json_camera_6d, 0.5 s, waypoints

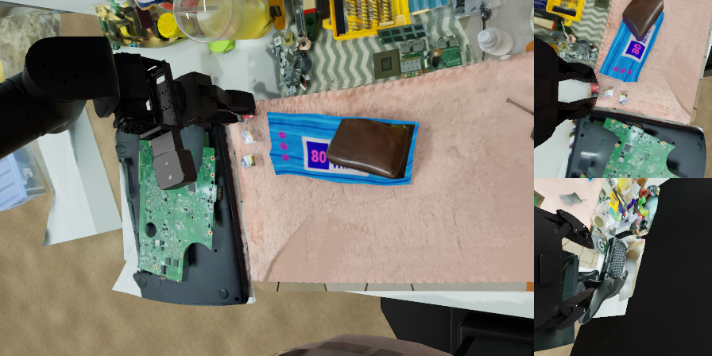R 523 -122 373, 0 -83 56, 78 -35 -52, 92. L -39 -103 984, 56 5 83, -80 28 52, 33. Camera 849, -51 11 -85
{"right": {"position": [0.523, -0.122, 0.373], "rotation": [-0.622, -0.436, -0.650, 0.783, -0.349, -0.515], "gripper": 0.092}, "left": {"position": [-0.039, -0.103, 0.984], "rotation": [0.210, 0.958, -0.197, -0.804, 0.284, 0.523], "gripper": 0.033}}

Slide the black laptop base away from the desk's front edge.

{"right": {"position": [0.523, -0.122, 0.373], "rotation": [-0.622, -0.436, -0.650, 0.783, -0.349, -0.515], "gripper": 0.092}, "left": {"position": [-0.038, -0.104, 0.986], "rotation": [0.209, 0.958, -0.196, -0.806, 0.283, 0.521], "gripper": 0.048}}
